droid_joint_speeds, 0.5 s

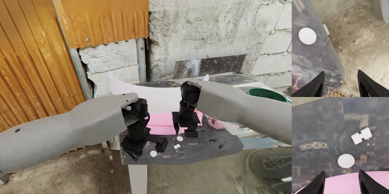R joints -79 -38 82 93 9 36 91, 608 -88 39, 0 1 -100, -1 100 1, 47. L joints 73 46 -76 -114 -17 43 99, 491 101 52, 1 0 -100, -93 37 0, 46. Torso joints -520. Base. Camera 150 57 508, 85 3 -53, 2 -100 -1

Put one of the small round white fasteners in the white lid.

[-0.20, 0.00, 0.34, 0.01, -0.02, -0.05, -0.23, 0.47, 0.00, 0.00, 0.00, 0.00, 0.00, 0.00, 0.00, 0.47, 0.000, 0.000, 0.000, 0.000]
